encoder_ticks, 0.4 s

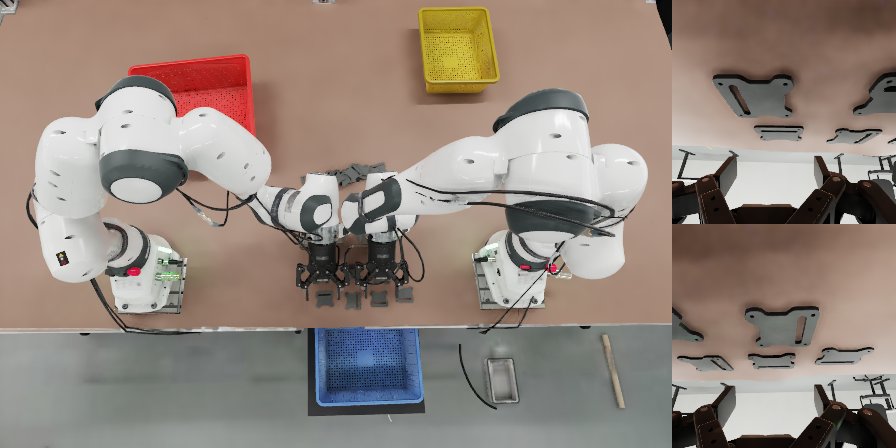R joints 99 23 -18 -144 76 117 14, -119 -150 39, -81 -2 -59, 1 -100 1, 79. L joints -69 35 -16 -122 -60 127 -34, -124 13 37, -81 1 -59, 1 -100 -3, 79. Camera -249 -21 1128, 30 0 -95, -1 -100 0
3173,2306,1847,405,2907,3379,2209,79,1261,2447,1869,655,1363,3498,1664,79

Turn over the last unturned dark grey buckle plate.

3181,2267,1848,368,2908,3392,2213,79,1248,2422,1871,642,1372,3515,1639,79
